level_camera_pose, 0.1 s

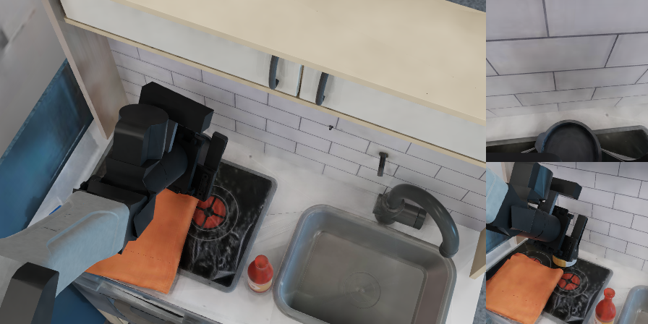R -76 815 397, 39 59 70, 88 -1 -48, 73. Camera 845, 0 90 44, 100 0 0
R481704349539559570588499452073

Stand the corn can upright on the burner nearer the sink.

R482703351539557572588499453074
